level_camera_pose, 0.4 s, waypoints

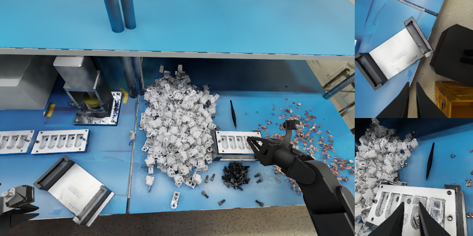R 280 470 206, -40 56 72, 90 39 20, 20. L -273 420 1, 31 94 14, 41 0 -91, 10. Camera 553, 7 86 51, 100 -8 0
R570617301460556572590539520020 L432605250531594514541500409010

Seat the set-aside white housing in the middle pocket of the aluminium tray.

R568612300461556573591538519019 L432605250531594514541500409009
